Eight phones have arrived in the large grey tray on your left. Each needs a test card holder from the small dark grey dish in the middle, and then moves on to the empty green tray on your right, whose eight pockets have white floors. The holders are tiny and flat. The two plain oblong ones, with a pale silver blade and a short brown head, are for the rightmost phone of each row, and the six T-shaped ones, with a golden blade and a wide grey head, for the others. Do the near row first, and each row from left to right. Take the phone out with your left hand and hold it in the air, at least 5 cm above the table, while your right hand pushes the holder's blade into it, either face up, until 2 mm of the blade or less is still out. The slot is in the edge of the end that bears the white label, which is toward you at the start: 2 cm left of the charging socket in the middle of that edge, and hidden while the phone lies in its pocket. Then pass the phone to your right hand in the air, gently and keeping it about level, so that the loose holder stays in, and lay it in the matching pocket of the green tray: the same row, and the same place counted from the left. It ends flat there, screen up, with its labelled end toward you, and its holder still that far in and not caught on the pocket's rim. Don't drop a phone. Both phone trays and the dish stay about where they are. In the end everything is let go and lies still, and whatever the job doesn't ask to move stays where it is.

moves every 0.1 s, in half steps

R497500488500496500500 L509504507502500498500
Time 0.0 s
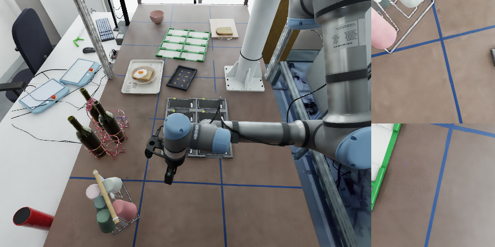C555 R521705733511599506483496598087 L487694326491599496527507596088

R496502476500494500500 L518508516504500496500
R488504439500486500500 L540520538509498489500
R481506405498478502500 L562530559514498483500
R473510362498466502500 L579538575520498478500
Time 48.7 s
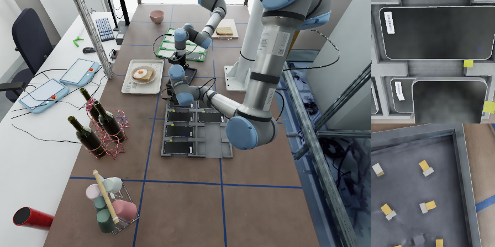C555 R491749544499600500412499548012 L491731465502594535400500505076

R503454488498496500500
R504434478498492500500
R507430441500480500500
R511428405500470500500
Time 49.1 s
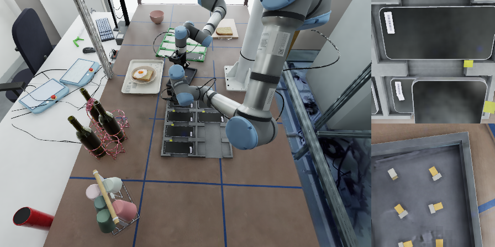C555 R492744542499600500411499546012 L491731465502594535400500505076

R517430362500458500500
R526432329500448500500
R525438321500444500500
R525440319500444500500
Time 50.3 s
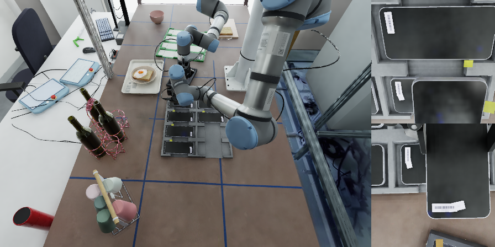C555 R498729499501600499400501505012 L491731465502594535400500505076

R495498484
R495498490
R495498494
R496498496
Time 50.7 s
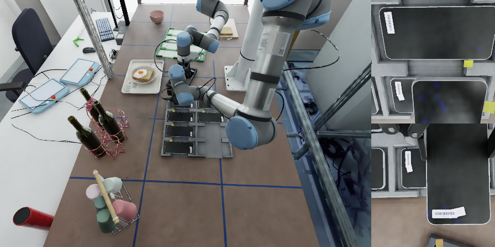C555 R498729497501600499400501505012 L491731465502594535400500505076

R496498498
R496498498
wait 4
R498500498
R495500494
R495500492
R495500488
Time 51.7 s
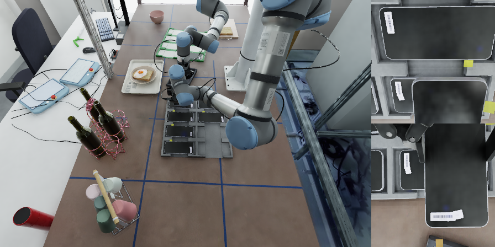C555 R498728497500600499400500505012 L491731465502594535400500505076

R497500492
R497500494
hold
hold
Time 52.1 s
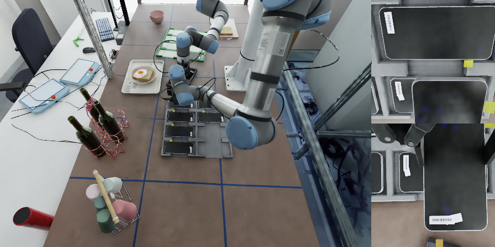C555 R497729496500600499400500505012 L491731465502594535400500505076

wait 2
R500500498
R499498494
R499498492
R499500488
R501500488
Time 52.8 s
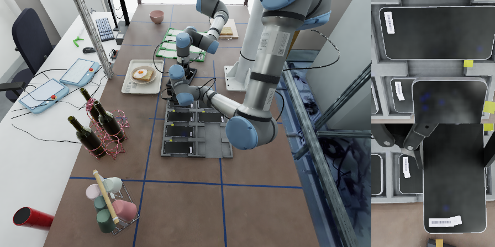C555 R497728495500600499400500505012 L491731465502594535400500505076

R501500486
R501500486
R503500486
R503502490
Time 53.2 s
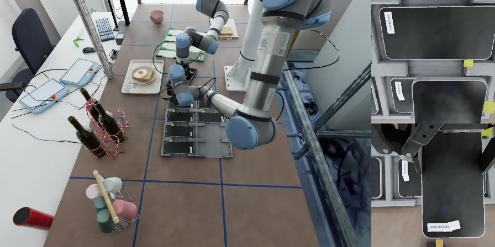C555 R497728493500600499400500505012 L491731465502594535400500505076

R503502492
R504502496
R504502496
R504502498
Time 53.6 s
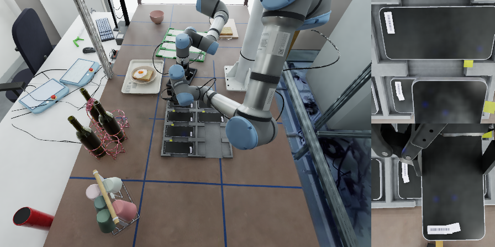C555 R497728493500600499400500505012 L491731465502594535400500505076

R504500498
R504500498
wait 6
R500500496
R499500492
R499500488
R499502484
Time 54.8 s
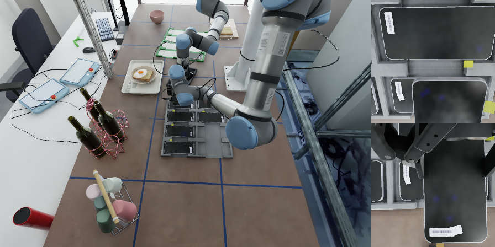C555 R497728492500600499400500505012 L491731465502594535400500505076

R499500486
R499500490
R499500492
R500500496
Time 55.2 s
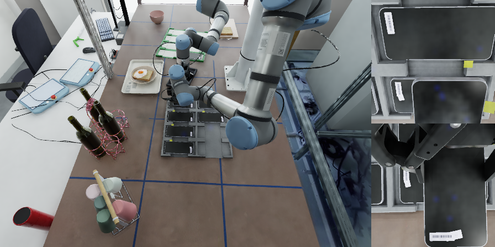C555 R497728490500600499400500505012 L491731465502594535400500505076

R500502498500500500540
R500502498500500500540
R500502500500500500540
R500502500500500500540
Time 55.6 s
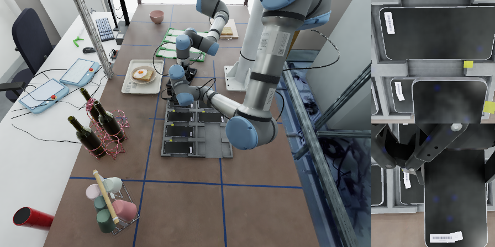C555 R497728490500600499400500505033 L491731465502594535400500505076

R499502510500500500540
R500500518498500500540
R494504521484500501536
R488506521472498503536
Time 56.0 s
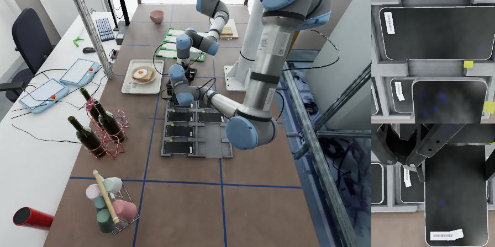C555 R497729491500600497400500504070 L491731465502594535400500505076

R480508518452498504525
R473508515436498506510
R475508510434498504500
R475506510434498504500
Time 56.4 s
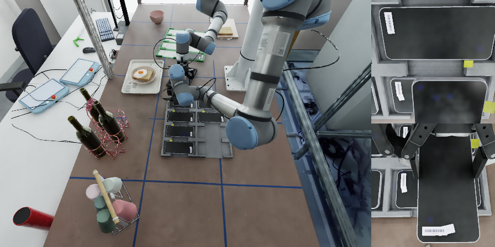C555 R495730492498598478400499504088 L491731465502594535400500505076

R481502510448498503500
R485500509460498502500
R491498509474500500500
R493500509486500499500
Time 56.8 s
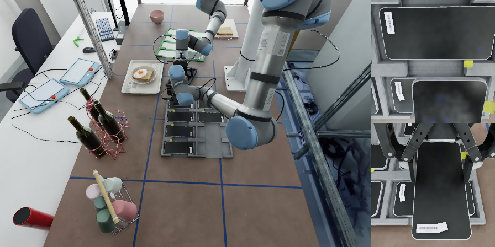C555 R493730492497590457400498504088 L491731465502594535400500505076

R495502509492500501500
R497502506
R497502506
R497502506
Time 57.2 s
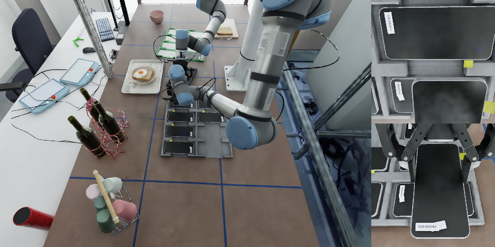C555 R493730493497589455400498503088 L491731465502594535400500505076

R498502504
hold
hold
hold
hold
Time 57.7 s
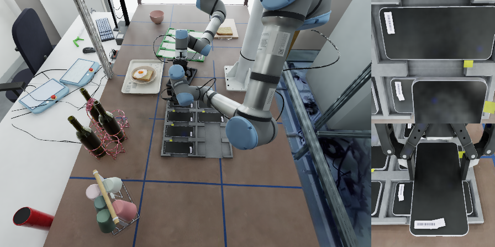C555 R492731493497589454400498504088 L491731465502594535400500505076

R501498512502500498460 L499502488
R502498526502500500460 L498502478
R507486558514496499460 L497502444
R512476583528490499490 L496502410
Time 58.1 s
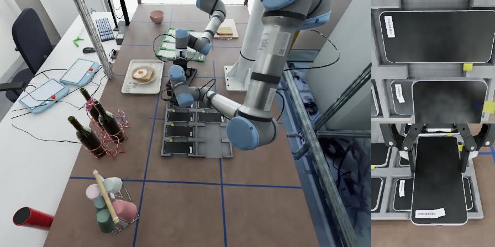C555 R493731497497590457400498503066 L491731463502594535400500505076

R520458607548482500460 L494502368
R525444620564476500460 L493502334
R527440616568476500471 L491504322
R524442608566476502471 L493504320
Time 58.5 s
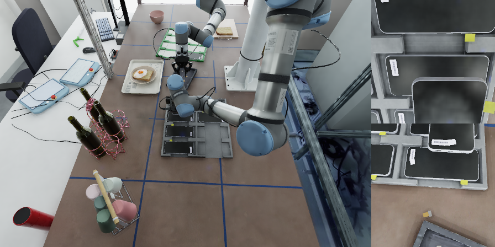C555 R495726510500598479400499495029 L490732445502594535400500505076

R520448583555482503482 L493502338
R516458563540486502500 L495502358
R512472539526490502500 L496502392
R510484521516494501500 L499502420
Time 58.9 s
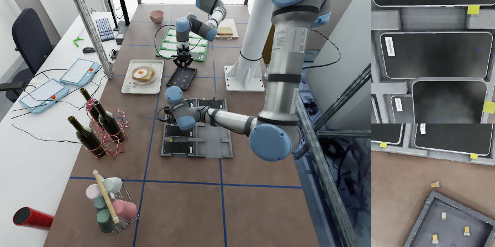C555 R497720519500600498401500488018 L489732428502594535400500505076

R505490508508496501500 L499502448
R504494502 L501500468
R502496498 L500500482
R502496496 L501500490
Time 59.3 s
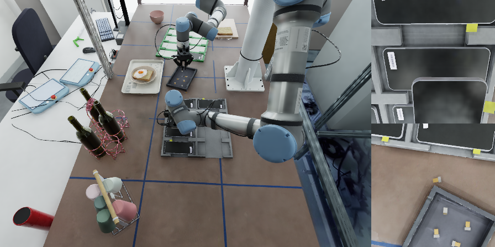C555 R497720520500600500401500487018 L489732424501594535400500505076

R502498496 L499500494
R502498496 L500502496
L500502496
hold
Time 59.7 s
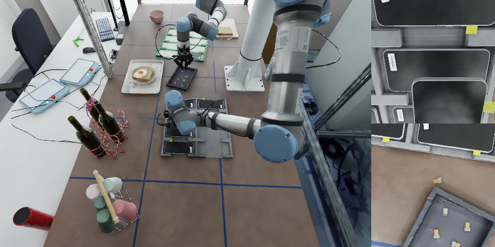C555 R497719520500600500401500487018 L489732423502594535400500505076

hold
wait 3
R500504496500492500500
R499506492500484500500
R498514480500462500500
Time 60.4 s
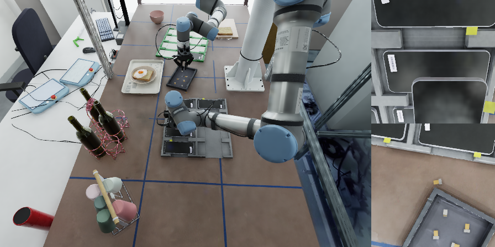C555 R497719519500600500401500484018 L489732423502594535400500505076

R499522470500442500500
R500532456500412500500
R499540444502390500500
R498546436502372500500
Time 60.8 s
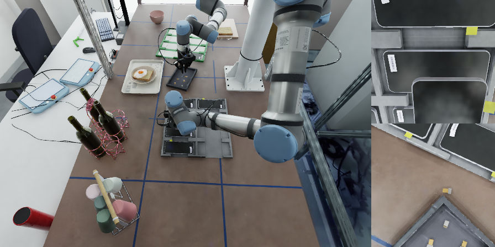C555 R497723514500600500412500453018 L489732423502594535400500505076

R499550430502362500500
R499552426502356500500
R499552424500352500500
R499552424500354500500
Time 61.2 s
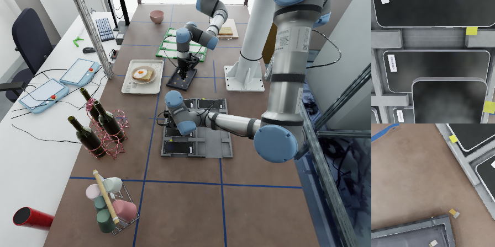C555 R497729505500600500453500412018 L489732423502594535400500505076

R499552426500356500500
R500548434500368502500
R500546440500382502500
R500556454500408502500
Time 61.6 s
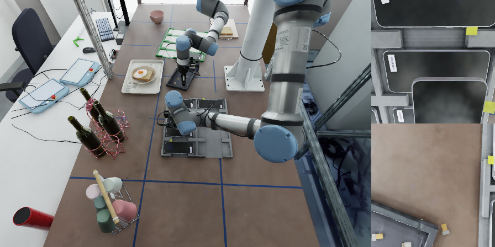C555 R497734496500600499507500400018 L489732423502594535400500505076

R499568466502432500500
R500564480502458500500
R499558490502476500500
R500540496500488500500
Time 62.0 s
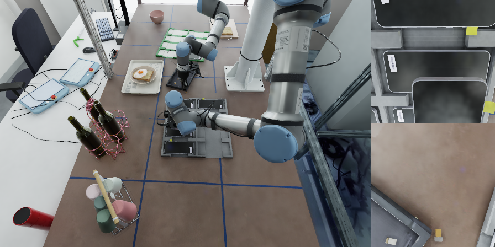C555 R497742493500600500529500404018 L489732423502594535400500505076

R500526498
R500516500
R500508500
R500506502
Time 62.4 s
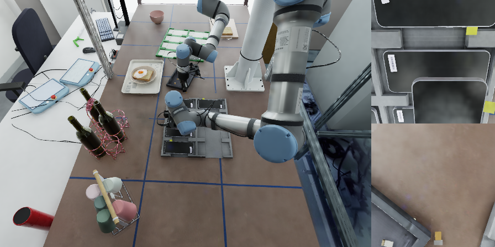C555 R497744493499600499531499405018 L489732423502594535400500505076

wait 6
R500510500
R498522500502498500500
R498528500
R498530498
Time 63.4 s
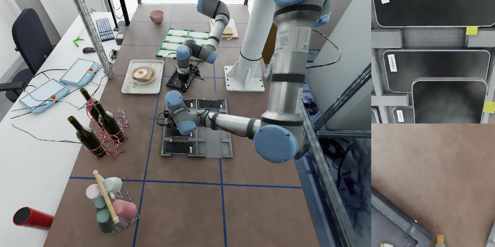C555 R497747493500600500531500405018 L489732423502594535400500505076

R498524496
R500520496
R500516498
R500512498
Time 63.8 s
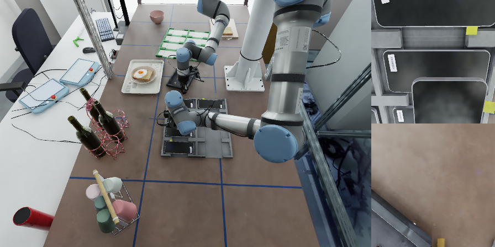C555 R497750493500600501532501405018 L489732423502594535400500505076

R500506498
R500502498
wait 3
R500500498
hold
R500502498
hold
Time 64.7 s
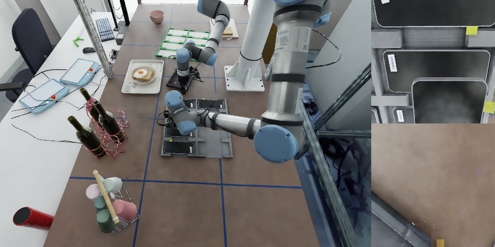C555 R496750493500600500532500405018 L489732423502594535400500505076

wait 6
R500504502
R500504502
R500504502
R500504502
R500504502
R500504504
R500504504
R502504504
R502504504
R502504504
R500504504
R500504504
R500504504
R500504504
R500504504
R503500506
R503496508
R503496508
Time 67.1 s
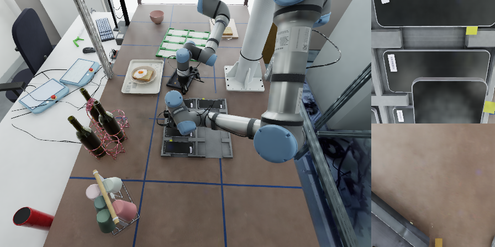C555 R496750493499600500532500405018 L489732423502594535400500505076

R503496508
R500498504
R500498504
R500500504
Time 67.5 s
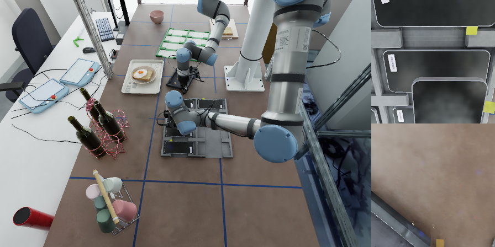C555 R497750493500600500532500405018 L489732423502594535400500505076

R500502504
R500504502
R498504502
hold
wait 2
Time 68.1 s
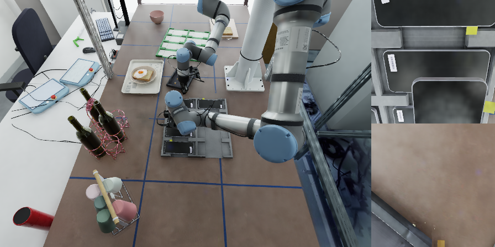C555 R497750493500600500532500405018 L489732423502594535400500505076

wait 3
R498498498
R498496496
R498496496
R498496498
R498496498
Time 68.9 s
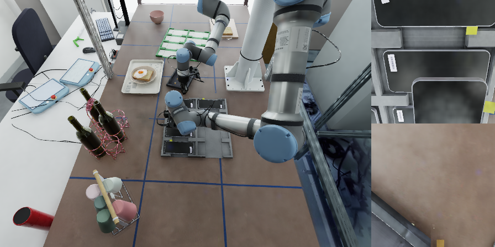C555 R496750493500600500532500405018 L489732423502594535400500505076

R498496498
R498498498
hold
R498500500
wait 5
R500502500
hold
hold
R500502500
hold
hold
hold
hold
R502502500500498500493
R502502500500498500493
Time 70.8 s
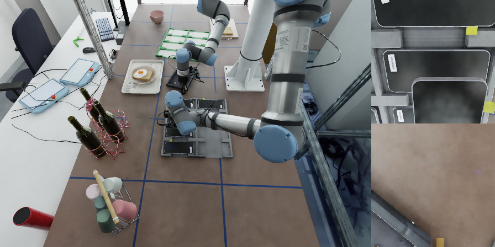C555 R496750493500600500532500405018 L489732423502594535400500505076

R502502500500498500493
hold
hold
hold
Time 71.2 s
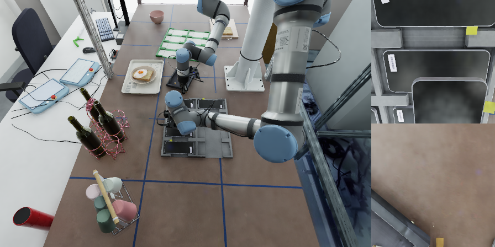C555 R496750493500600500532500405012 L489732423501594535400500505076

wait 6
L501500514
L502500526
R500490502 L504498562
R500478502 L505498596
R500456502500512500500 L506498628
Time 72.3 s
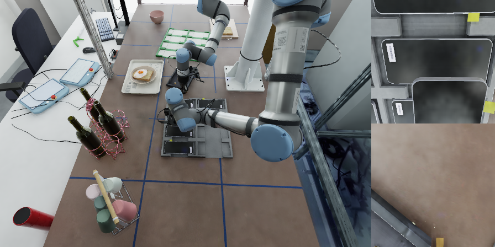C555 R497750493500600501532501405012 L489732429501594535400500505076

R500432502498522500500 L508498650
R499432506498556500500 L509498662
R497436514498586500500 L510498668
R498444518500618500500 L509498658
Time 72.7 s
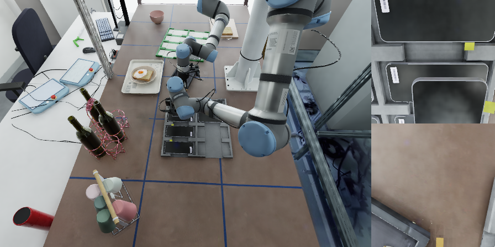C555 R497743494500600500513500401012 L490732447501594535400500505076

R498450522500642500500 L507496644
R498452524500658500500 L507496614
R500452526500668500500 L506498586
R501452528498672500500 L505498556
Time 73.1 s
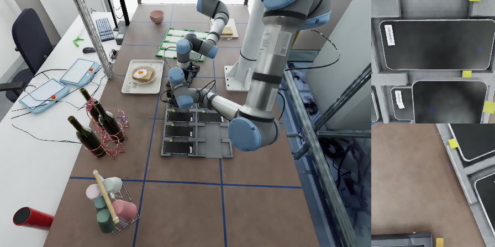C555 R497737497500600501452501412012 L490732462501594535400500505076

R501452528498674500500 L503498534
R500456526498664500500 L502498518
R500458524498654500500 L501498510
R500464520498630500500 L501500506
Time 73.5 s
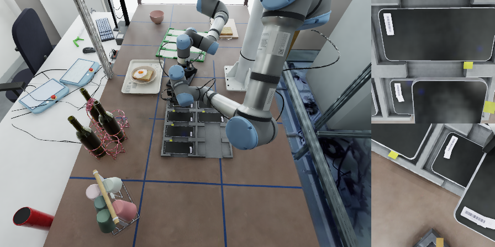C555 R498733500500600501407501462012 L491732465502594535400500505076

R499468516498610500500
R498476502498578500500
R497482490498552500500
R494488482498530500500
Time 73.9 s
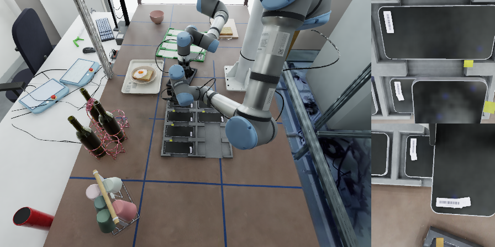C555 R498730501500600500400500499012 L491732465502594535400500505076

R494490478498516500500
R494492476500508500500
R496492476
R496494480
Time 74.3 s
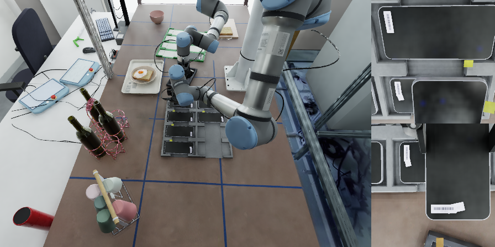C555 R498730499500600501400500504012 L491732465502594535400500505076

R499494486
R499494490
R499496492
R499496494
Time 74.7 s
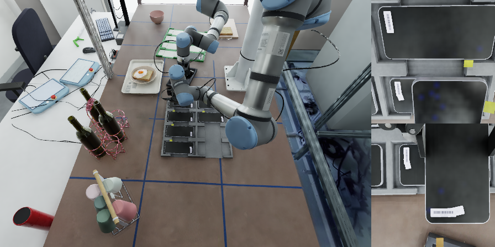C555 R498729498501600501400501504012 L491732465502594535400500505076

R497496494
R497496494
R498496496
R498496498
hold
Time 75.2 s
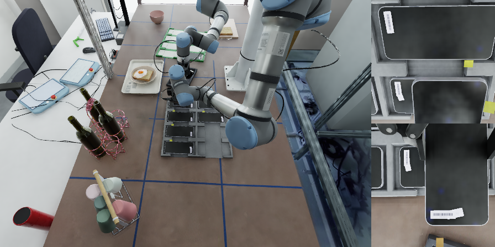C555 R498729497500600500400500504012 L491732465502594535400500505076

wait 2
R498500498
R497500494
R497500492
R499502490
R499502492
R499502494
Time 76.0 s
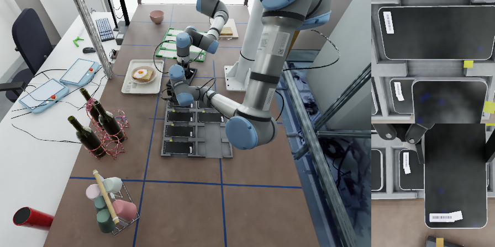C555 R497729496500600500400500504012 L491732465502594535400500505076

R500502498
R502504498
hold
hold
hold
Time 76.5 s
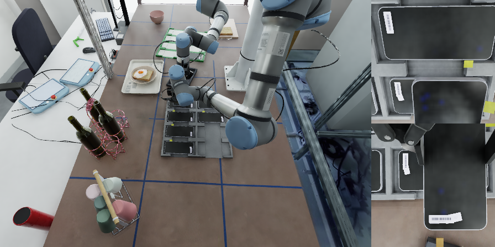C555 R497729496500600500400500504012 L491732465502594535400500505076

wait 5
R498498498
R498498496
R497498492
R499498490
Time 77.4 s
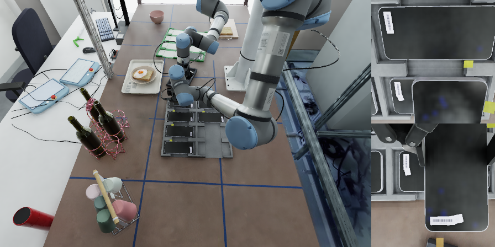C555 R497729495500600500400500504012 L491732465502594535400500505076

R499498488
R499500488
R499500486
R499500486
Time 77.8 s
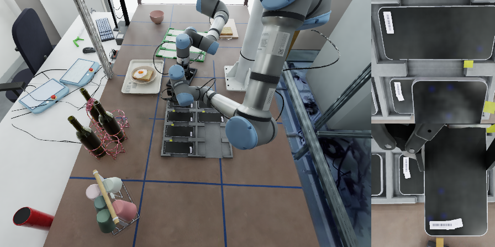C555 R497729494500600500400500504012 L491732465502594535400500505076

R499500490
R499500494
hold
hold
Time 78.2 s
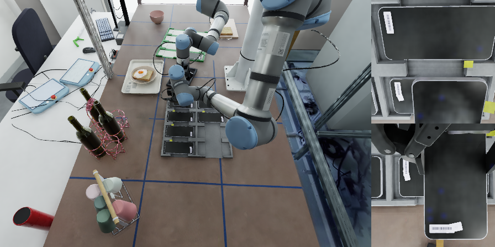C555 R497729493500600500400500504012 L491732465502594535400500505076

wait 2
R500500502
R501500506
R501500514
R502500520
R503502530
R501502534
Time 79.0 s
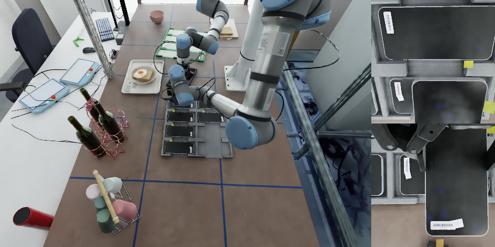C555 R498729495500600500400500504012 L491732465502594535400500505076

R499502528
R498500522
R495500514
R497500510
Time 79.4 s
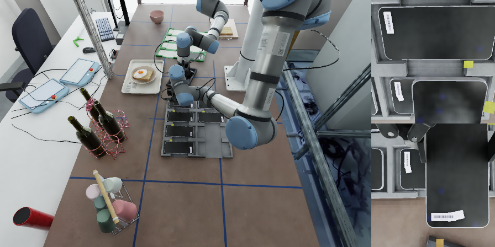C555 R498729497500600500400500504012 L491732465502594535400500505076

R497500508
R497500506
R499500506
hold
